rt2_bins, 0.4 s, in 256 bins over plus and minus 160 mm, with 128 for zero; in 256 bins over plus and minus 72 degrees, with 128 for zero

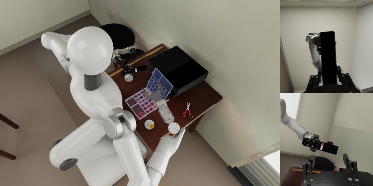R 272 -104 364, 13 96 25, 93 -20 31, 70. L 260 74 343, 6 -98 17, 3 17 99, 37. Camera -122 -534 1284, 30 41 -86, 80 -60 0

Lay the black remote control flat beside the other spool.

0 125 137 130 124 111 130 0 128 128 128 128 128 128 176
